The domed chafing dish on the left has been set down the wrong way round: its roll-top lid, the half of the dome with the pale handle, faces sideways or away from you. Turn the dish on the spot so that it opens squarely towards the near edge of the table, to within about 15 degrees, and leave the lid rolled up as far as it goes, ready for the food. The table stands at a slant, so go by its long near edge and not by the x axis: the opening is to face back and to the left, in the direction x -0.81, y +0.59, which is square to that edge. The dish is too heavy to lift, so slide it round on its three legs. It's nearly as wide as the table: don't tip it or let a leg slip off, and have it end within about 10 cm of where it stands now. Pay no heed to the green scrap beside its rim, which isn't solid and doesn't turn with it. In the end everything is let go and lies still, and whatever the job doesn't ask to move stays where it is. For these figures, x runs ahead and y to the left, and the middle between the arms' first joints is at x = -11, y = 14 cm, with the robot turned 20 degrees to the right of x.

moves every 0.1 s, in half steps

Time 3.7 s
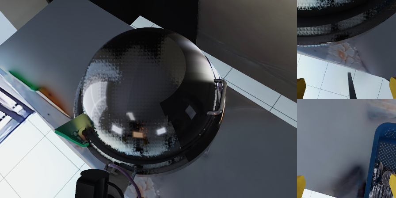C563 R589672211519587545591501459093 L462673268519589542593498462093

R506502519504504500500 L497502504502494495500
R512506542509506500500 L495504507504488491500
R517510568516512500500 L490506510507480484500
R522516589520516503500 L487500514512474477500
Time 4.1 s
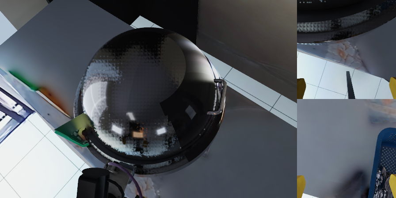C563 R590673216519586548591503458093 L461677269518590540594497465093

R521512580520516503500 L491488512517476477500
R522508584522518502500 L493480516519476473500
R519506588526520502500 L494482517520476470500
R518506593526520502500 L490486519517474470500
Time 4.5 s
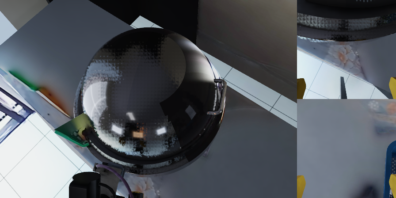C563 R591676229520581555588510454093 L457679270519586547597490480093

R514510600528522505500 L487486518519474469500
R513508602531522506500 L485482522521476468500
R509506598531522506500 L484482520521476468500
R503504599533522507500 L479480523523476467500
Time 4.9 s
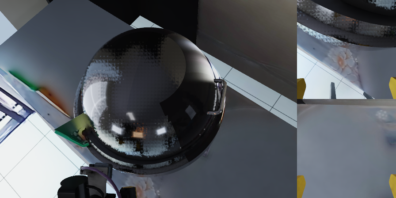C563 R590679243521576562584519449093 L452681272520582554598480494093

R499504601534522508500 L477480524523478467500
R497504598535520510500 L475478525523480467500
R493504598536520512500 L472476527524480466500
R485504597537520514500 L466476530524480466500
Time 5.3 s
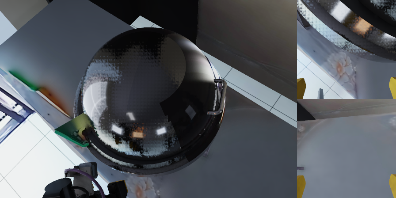C563 R587682256521568570579531447093 L445683275522577560594467507093

R483500589536520515500 L468476529524482469500
R479500590537518516500 L464474534525484468500
R476500589537520518500 L458474539527484467500
R479498578535518517500 L461476538526486469500
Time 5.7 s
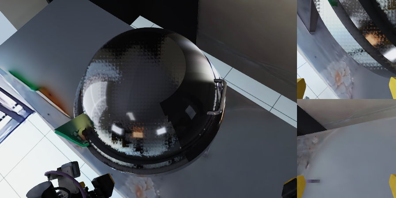C563 R581685269519560578573545448093 L436684278522569569588455517093

R471500576536516519500 L455480546525486468500
R467500576537516521500 L450484553524486466500
R471498567533514518500 L454484549522488469500
R464500566535512522500 L451484552524488469500
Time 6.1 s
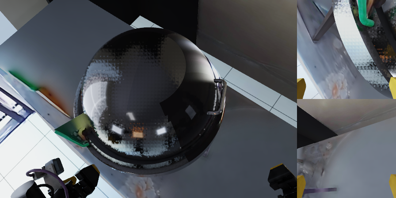C563 R574687278517551584565558451093 L427685284523562575578442523093

R462500563536514523500 L449480556527488467500
R466496553532512521500 L453480551525488470500
R455498555534510524500 L451482557524488466500
R452498554536510528500 L450480562528486464500
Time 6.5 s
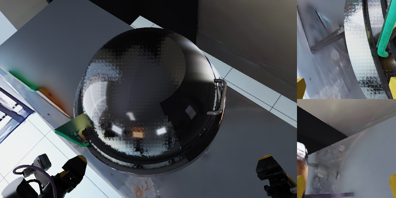C563 R567689286514542590557571458093 L418687291523553581567430527093

R463496545531510524500 L460478552525490470500
R454498544532510528500 L458482553525488468500
R448496543534510532500 L458476556528488464500
R434498541537508537500 L457480558532484459500
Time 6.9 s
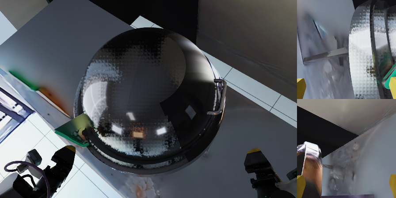C563 R557691292510533594546582466093 L411689298522543587552419527093

R427504538538506540500 L461482558532484455500
R428502531538504543500 L475478550534486454500
R430498527539504545500 L482468546537486456500
R436490520539504545500 L495466537538488458500
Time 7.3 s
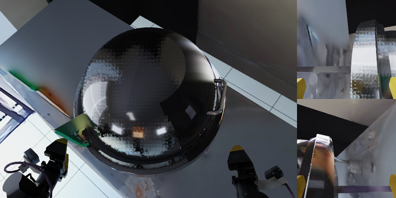C563 R544695296504522597528593478093 L406693305520530593528407524093

R444486515536504540500 L505464529536492462500
R455486509531504535500 L508462523533494468500
R467486507526504531500 L518460520530498476500
R474488503522502527500 L519464514526500481500
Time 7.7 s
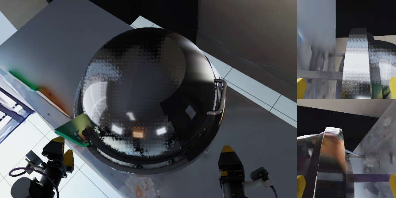C563 R536695297500512599515598488093 L407692307518518597511402516093

R479492503519502522500 L516470512522498486500
R482498501515502519500 L512474509518498488500
R484500500512502514500 L509478509516498491500
R486502499510502513500 L511482508516498491500
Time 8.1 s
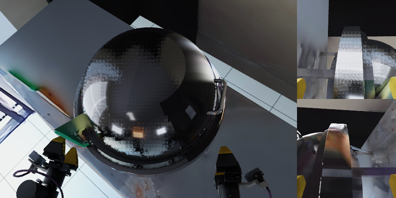C563 R532694297499506600505600494093 L409691308519509598503400509093

R486504499510502513500 L511484508514498492500
R484504500510502513500 L513486507513498490500
R486508499509502511500 L510484506512498493500
R493508499507504508500 L506484506511498496500
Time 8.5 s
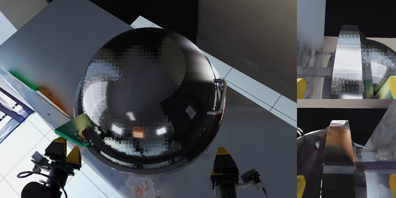C563 R529694297497503600501600497093 L411691308519506598498400506093

R498506501506504506500 L503486505509498500500
R501504502505504504500 L503486505507498501500
R501504502504504503500 L503488505507500501500
R500506500 L505490504508500502500
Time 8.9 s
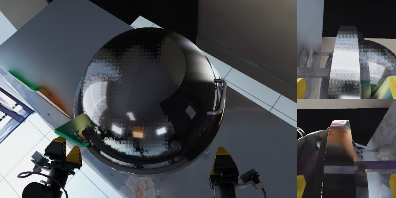C563 R529694297498502600499600498093 L411690308518504598497400505093

R500506500 L502492503505500502500
R500504500 L501494502
L500496500
hold
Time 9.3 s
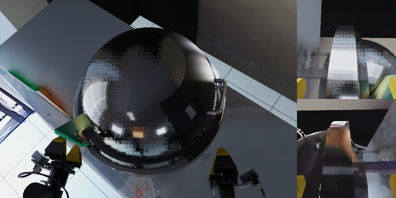C563 R529695297500501600499600499093 L411689309518502598497400503093

hold
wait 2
R492500502 L511498503500502500500
R483498507500496500500 L521498504500506500500
R472496511 L532498508500508500500
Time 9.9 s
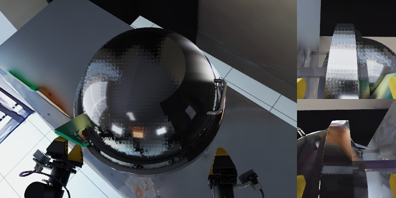C563 R528696297499501600499600499093 L413689309520502598497400503093

R463490516500492500500 L539496508500510500500
R457482522503492501500 L544496510500512500500
R457474526503492501500 L546496509500512500500
R455474525503492501500 L546496509500512500500
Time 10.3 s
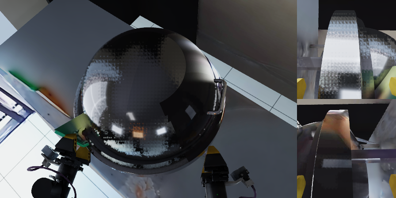C563 R522695299495500600498600500093 L421689311526502597498400503093

R456480524500492500500 L546496509500512500500
R467486518497494499500 L532496505500508500500
R471482518497494499500 L527496503500508500500
R475480516 L522496502
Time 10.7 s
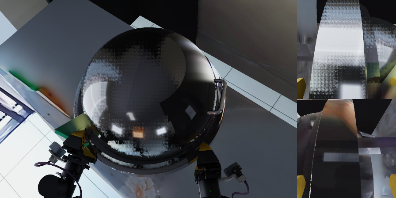C563 R517694301493500600498600500093 L427689312531502595498400503093

R473480517497494499500 L523496503500506500500
R477484513497494499500 L519496501
R482486512496496497500 L512494500
R482484512496496497500 L510494501500504500500
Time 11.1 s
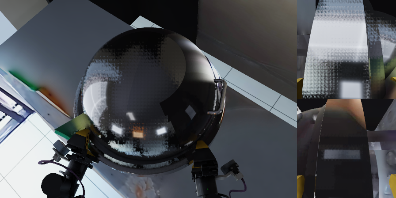C563 R515692302491499600498600501093 L430689313534502594498400503093

R479482512496496497500 L512494500
R479480512496494497500 L513494499
R483482510 L513494499500504500500
R488484511 L509494500
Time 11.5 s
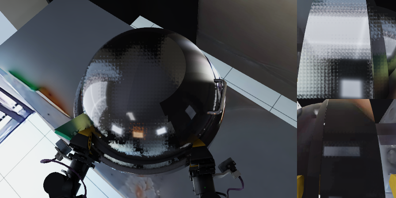C563 R513690303490500600498600500093 L432689313535502594498400503093

R490486508 L502494499
R490488508497496499460 L502494499500502500460
R490488508497496499460 L502494499500502500460
R490492506497496499460 L502494499500502500460
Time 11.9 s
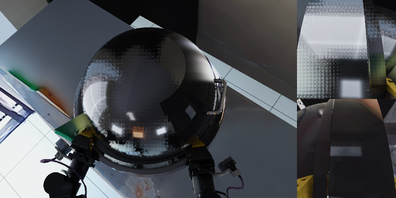C563 R512688303490498600498600502068 L432689313535501594498400502068

R491502505495496498460 L499500498497500499460
R491502505494496497460 L499500498497500499460
R491500505495496498460 L499500498497500499460
R491502505494496497490
R491502505494496497490
R491500505495496498490
R491500505495496498490
R491500505495496498490
R491500505495496498490
R491500505495496498490
R491500505495496498490
R491500505494496497490
R491500505494496497490
R491500505495496498490
R491500505495496498490
R491502505495496498490
R497500499497502499490 L502502503500504500490
R504500495500510500490 L503506505499508498490
R502500492500512500490 L500506509499512498490
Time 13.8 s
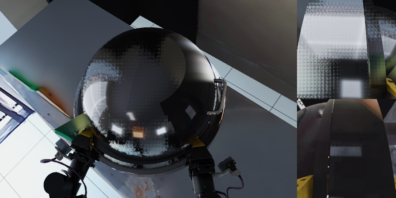C563 R512688303491498600498600502068 L432689313535501594498400502068

R500500488500516500490 L501506513497516499490
R497500486500520500490 L499508519497518499490
R495500482500520500490 L499508523499522498490
R494500481500522500490 L498510526499522498490
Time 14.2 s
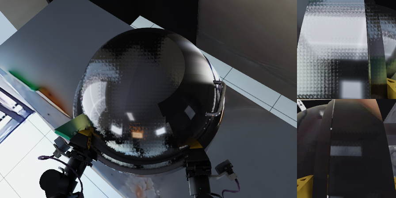C563 R511688302496498600498600502068 L431689314539503592498400504069

R496502480500522500490 L500510530501522497490
R495502478499524498490 L499512530501522497490
R495502478499524498490 L499512535501522497490
R495502478497524499490 L499512535501522497490
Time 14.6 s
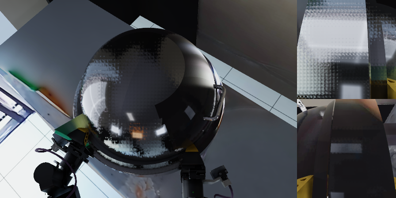C563 R508688299504498600498600502068 L429689317547503588498400505069

R493502479497524499490 L499514535501520497490
R490502478497522499490 L497514536501520497490
R488504479497522499490 L495514537501518497490
R487504480496522497490 L495514537501518497490
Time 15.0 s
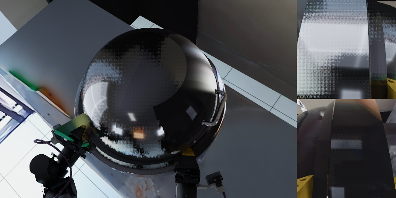C563 R506688297512498599498600503068 L429689321555504584499400505069

R485504481496522497490 L494514538501518497490
R481504483496522497490 L493514541501516497490
R481506483496522497490 L493516541503516496490
R480506484496522497490 L493516541503514496490
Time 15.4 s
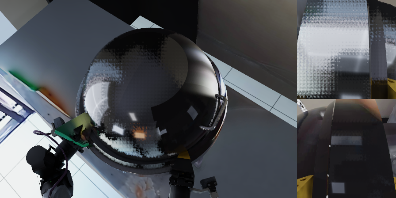C563 R504688295519497598498600503068 L428689324562503579499400505069

R479506482495522496490 L493516541503514496490
R476506481495522496490 L491516542501514497490
R473508481495522496490 L491518542500514496490
R473506481495522496490 L493518541500514496490
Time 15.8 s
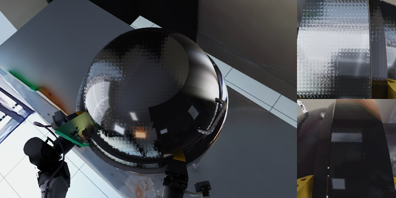C563 R501688294527497596498600504068 L428689328568503573499400505069

R471508482495522496490 L493518541500514496490
R470504483495516496490 L492514539503510496490
R468502484495512496490 L491510537503506498490
R467500486495508496490 L492506534
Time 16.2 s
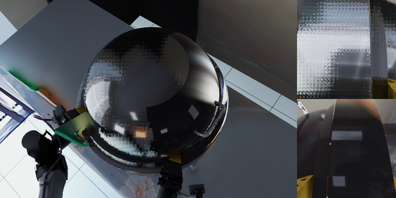C563 R499688293533497594498600504068 L427689331573503568499400505069

R465498487498506497490 L490504535506500499490
R467498486 L491504533
R475498489498498497490 L493504524506494499490
R483498491498494497490 L494504517506490499490
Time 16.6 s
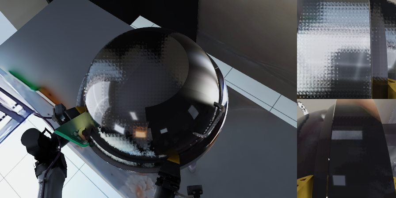C563 R498688293535497593498600504068 L427689332574503567499400505069

R486498492498492497490 L494504515506488499490
R484498493498492497490 L494504515506488499490
R484498493498492497490 L494504515506488499490
R486498492498492497490 L494506515506488499490
R486498492498492497490 L494504515506488499490
R486498492496492497490 L494504515504488500490
R486498492496492497490 L493504513504490500490
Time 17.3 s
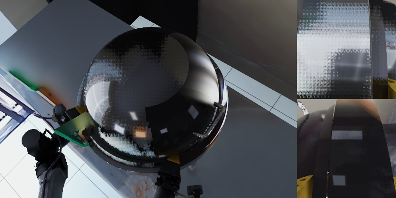C563 R498688293535497593498600504068 L427689332574502568498400505069

R486498492498492497490 L493504513504490500490
R486498492498492497490 L493504513504490500490
R486498492496492497490 L495504512503492501490
R486498492496492497490 L495502512503492501490
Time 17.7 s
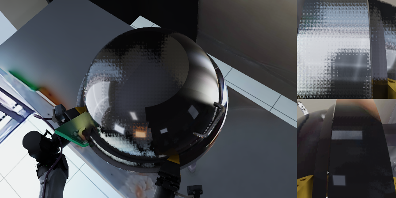C563 R498688293535497593498600504068 L427689332573501569498400504069

R486500492498492497490 L495504512503494501490
R486498492498492497490 L495504512503494501490
R486498492496492497490 L495504512503494501490
R486498492496492497490 L495504512501494502490
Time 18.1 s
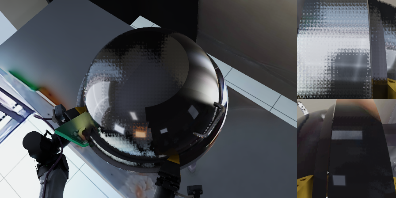C563 R498688293535497593498600504068 L427689332573501569498400504069

R486498492498492497526 L495504512501494502525
R486498492498492497526 L495504512501494502525
R486498492495492496523 L495504512502494503523
R490484499499494498500 L505504493507508508500
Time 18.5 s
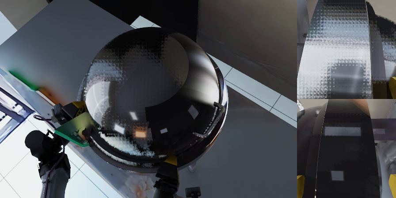C563 R496691291533498594499600503092 L426689335566501575494400506093

R498480501 L506504485507514508500
R504480503 L507504484507516508500
R513480479497500499500 L478504478507514508500
R522480453496500500500 L450502473506514506500
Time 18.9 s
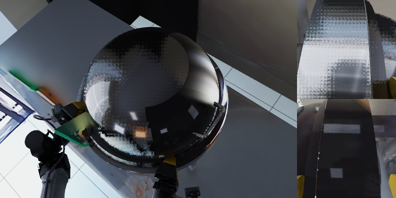C563 R496691290532499595500600501092 L425689335567501575497400504093

R524482448 L442502473502512503500
R523488442 L425498473502512503500
R519500439 L427496472501514502500
R516510450 L450498475500516500500
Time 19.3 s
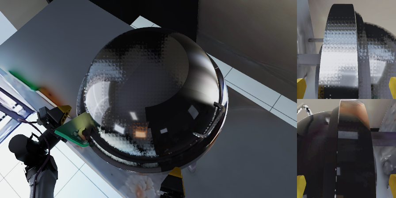C563 R499688282530501595502600499092 L414689333566501575498400502093

R528500473502498503500 L470504466497506499500
R544490494506494506500 L491506459497500499500
R568490510507484508500 L507506446497490499500
R582486528507476508500 L511492434500480500500
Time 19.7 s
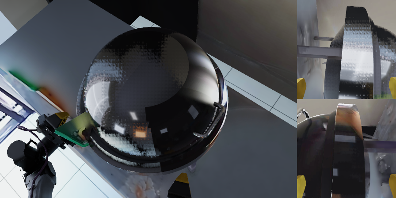C563 R503690278526503597503600496092 L410695329565503576495400508093

R566486528507478508500 L506462444510480506500
R552486533507472508500 L501442449518474513500
R545488537508466507500 L501446449517470514500
R543490536508466507500 L505460447512468509500
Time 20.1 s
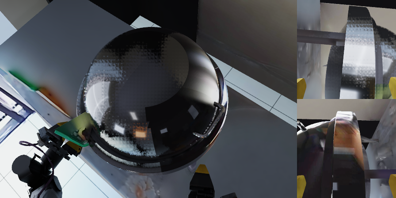C563 R517690285514504599502600495092 L413696320553505585493401509093

R555488545508466507500 L505458447512466509500
R551482550508464507500 L508458448515464510500
R538480548508464507500 L509462451515468510500
R534480557510462506500 L515460453515468510500
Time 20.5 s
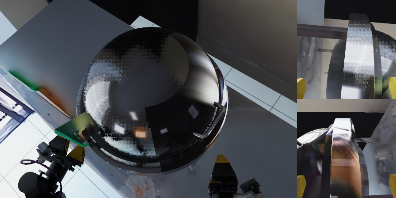C563 R529690291500504600501600496092 L413696311537506593494401509093

R531482568510460506500 L520460454515466510500
R527496570505462504500 L527462458512470509500
R528516576499464503500 L528460459514468508500
R524524580497462502500 L525462459514466508500
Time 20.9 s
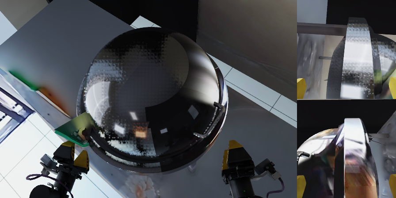C563 R536686299487500599499600500092 L417695306523507597495400508093

R518524577497464504500 L523468460511468508500
R521526580497464504500 L526466460513466507500
R520530581497464502500 L524466461513464507500
R517530580497466502500 L524476461509466504500
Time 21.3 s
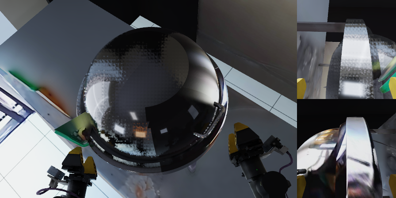C563 R541685313469499595499600501092 L423694299505506600497400506093

R514534570495470503500 L518478467508468502500
R509538557492474502500 L510482472505470502500
R507540549492478502500 L509492475503474501500
R506540544492482502500 L505494476503480501500
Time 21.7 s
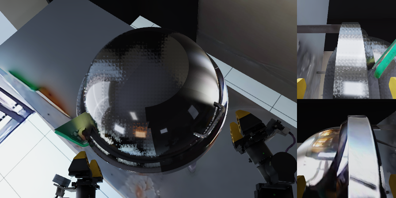C563 R542684321457499590499600501092 L426692296492504600498400504093

R510542538494486501500 L503494480503484501500
R512544534494490501500 L505492484503488501500
R513546532495492503500 L509490483504490500500
R513544532495494503500 L512490484504492500500
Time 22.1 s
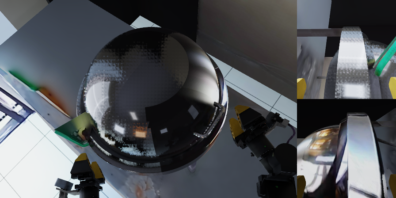C563 R542684324451499587499600500092 L427693294485504599499400504093

R514542533495494503500 L511490483504492500500
R516540532495494503500 L510490485504492500500
R516540528495496503500 L508490486504496500500
R516544521495500503500 L507490487
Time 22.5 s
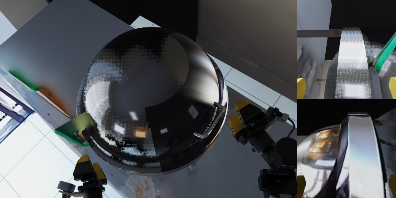C563 R542684327448499586499600501092 L428693293481504598499400504093

R514546517494502501500 L505490488
R514544517495502503500 L508488489
R514544517 L509490491
R514542517 L510490492
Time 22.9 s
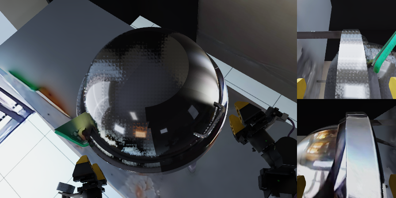C563 R542686327448500585498600499092 L428693293480503598499400503093

R512538514 L509492495
R510522510 L508494498
R506498503 L506498499
R501482502 L504500500
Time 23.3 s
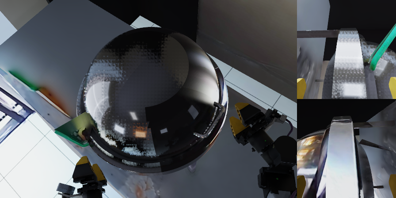C563 R544692329449503586497600495092 L428692292480502598499400502093

R500480500
R499484498
R499490498
R499494498
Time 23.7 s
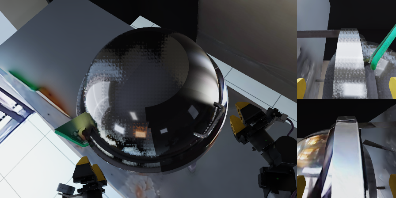C563 R544690329449501586497600498092 L428692292480502598499400502093

hold
hold
hold
R490500499 L508498507
R481500499500498500500 L513498511500506500500
